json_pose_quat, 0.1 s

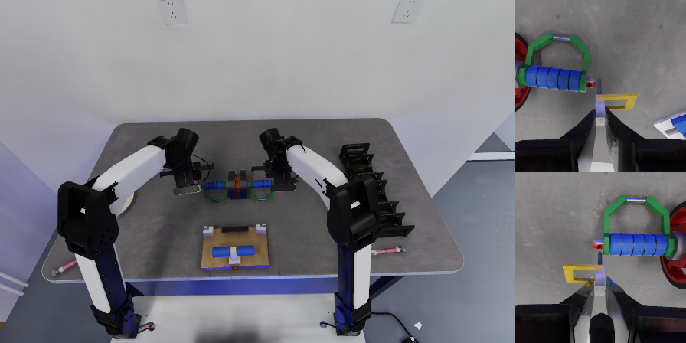R 445 -126 128, 43 1 -90, -2 100 0, 9. L 427 163 130, 36 -2 -93, -12 99 -7, 8. Camera -126 -53 815, 64 -1 -76, -1 -100 0
{"right": {"position": [0.445, -0.126, 0.128], "rotation": [0.219, -0.011, 0.976, 0.001], "gripper": 0.009}, "left": {"position": [0.427, 0.163, 0.130], "rotation": [0.185, -0.067, 0.980, -0.021], "gripper": 0.008}}

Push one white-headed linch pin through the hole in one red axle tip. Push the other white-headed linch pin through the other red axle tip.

{"right": {"gripper": 0.000}, "left": {"position": [0.441, 0.157, 0.136], "rotation": [0.215, -0.040, 0.976, 0.001], "gripper": 0.000}}
